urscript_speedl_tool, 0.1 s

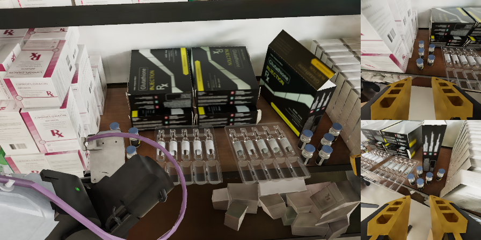R 357 473 373, -41 54 73, 88 2 48, 30. L -126 471 334, -17 51 85, 98 2 18, 33. Camera 569, 0 71 71, 100 0 0

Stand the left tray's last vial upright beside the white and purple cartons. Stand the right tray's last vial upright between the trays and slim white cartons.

halt
